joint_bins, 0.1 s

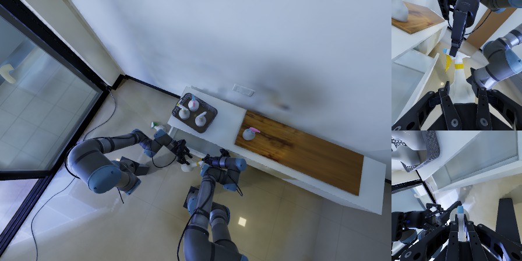R joints -87 -80 -141 -59 133 17, 289 -247 551, -13 66 -74, -37 -73 -58, 14. L joints -107 -102 -139 -30 31 55, 251 -150 534, -26 -83 -48, -85 -4 53, 60. Camera 205 -219 1640, 24 10 -96, 37 -93 0

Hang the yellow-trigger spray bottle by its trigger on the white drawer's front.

120 131 138 109 126 118 1 133 138 130 108 129 138 174
